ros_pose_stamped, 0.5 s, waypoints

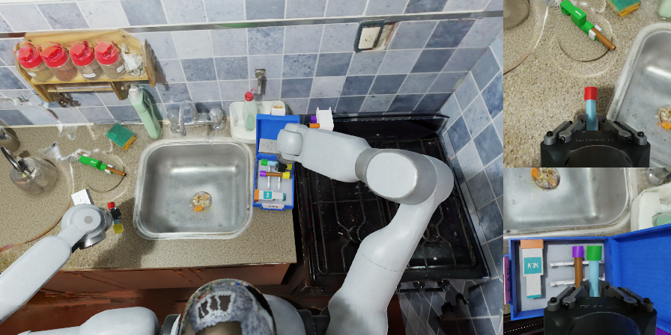R 538 -127 87, 27 9 -96, 96 -15 25, 16. L 370 426 88, 37 16 -91, 40 -92 0, 15. Camera 21 -42 1143, 43 1 -90, -3 -100 -2
right_pose: {position: {x: 0.5384, y: -0.1269, z: 0.0868}, orientation: {x: 0.746, y: 0.651, z: 0.132, w: 0.054}}
right_gripper: {position: 0.0156}
left_pose: {position: {x: 0.3704, y: 0.4259, z: 0.0875}, orientation: {x: -0.957, y: -0.201, z: -0.204, w: 0.042}}
left_gripper: {position: 0.0154}

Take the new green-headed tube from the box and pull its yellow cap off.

right_pose: {position: {x: 0.4298, y: -0.1118, z: 0.1292}, orientation: {x: 0.737, y: 0.568, z: 0.345, w: -0.122}}
right_gripper: {position: 0.0000}
left_pose: {position: {x: 0.4145, y: 0.2976, z: 0.1100}, orientation: {x: -0.972, y: 0.090, z: -0.216, w: -0.016}}
left_gripper: {position: 0.0000}
